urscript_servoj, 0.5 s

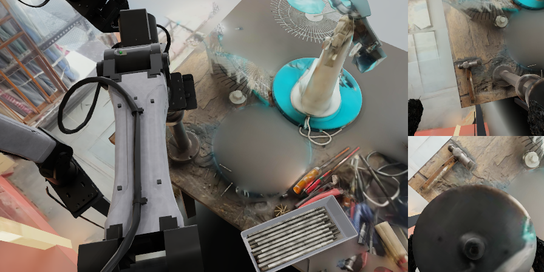R joints 56 105 98 -59 5 -1, 257 124 313, 30 29 -91, 80 -59 8, 93. L joints 12 77 98 -84 7 10, 275 271 435, 47 -2 -88, -1 -100 2, 94. Camera 84 -183 822, 31 33 -89, 73 -69 0
servoj([0.9796, 1.8293, 1.7094, -1.0244, 0.0942, -0.0101]) # right
rq_move(1) # right
servoj([0.2137, 1.3409, 1.7189, -1.4687, 0.1243, 0.1832]) # left
rq_move(0) # left

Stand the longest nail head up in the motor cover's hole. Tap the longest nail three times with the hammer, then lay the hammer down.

servoj([0.9714, 1.6775, 1.6065, -1.0991, 0.0967, -0.0193]) # right
rq_move(0) # right
servoj([0.2275, 1.3303, 1.6646, -1.4440, 0.1241, 0.1898]) # left
rq_move(81) # left
